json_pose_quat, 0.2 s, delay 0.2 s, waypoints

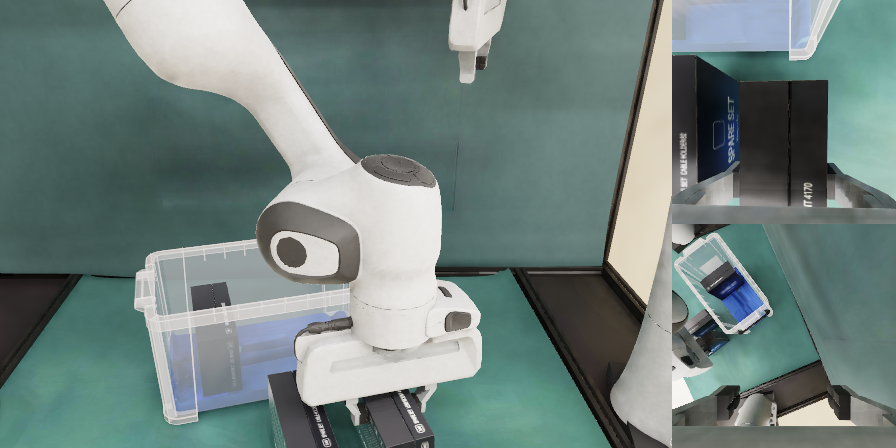R 237 -234 411, 0 -1 -100, 92 -39 1, 78. L -68 -99 91, -1 0 -100, 24 -97 0, 54. Camera -594 -30 563, 91 -2 -42, -2 -100 0
{"right": {"position": [0.237, -0.234, 0.411], "rotation": [0.005, 0.833, 0.553, -0.001], "gripper": 0.078}, "left": {"position": [-0.068, -0.099, 0.091], "rotation": [0.001, 0.993, 0.121, -0.004], "gripper": 0.054}}

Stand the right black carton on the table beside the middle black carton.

{"right": {"position": [0.236, -0.234, 0.411]}, "left": {"position": [-0.066, -0.099, 0.091], "rotation": [-0.001, 0.993, 0.121, 0.000], "gripper": 0.052}}
